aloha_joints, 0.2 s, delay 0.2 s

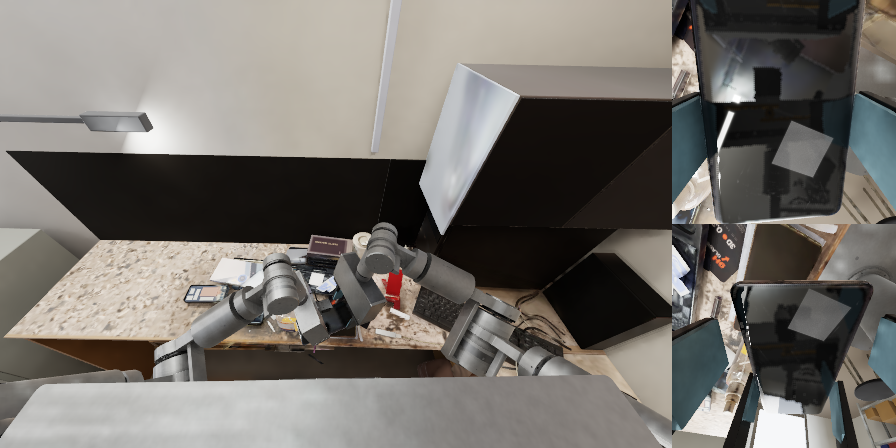R joints 146 -106 28 70 54 -97 -41, 356 -38 164, -10 25 -96, -92 -40 -1, 82. L joints -110 -111 154 -94 -15 107 -6, 325 35 145, 1 -23 -97, -92 -39 8, 73. Torso joints 51. Base. Camera 72 1 774, 71 -2 -70, -2 -100 2
[-1.917, -1.931, 2.694, -1.640, -0.259, 1.872, -0.112, 0.90, 2.545, -1.857, 0.490, 1.221, 0.938, -1.685, -0.724, 1.00, 0.051, 0.000, 0.000, 0.000]

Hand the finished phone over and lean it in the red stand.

[-1.917, -1.931, 2.694, -1.640, -0.259, 1.872, -0.112, 0.81, 2.523, -1.857, 0.470, 1.195, 0.923, -1.646, -0.739, 1.00, 0.051, 0.000, 0.000, 0.000]
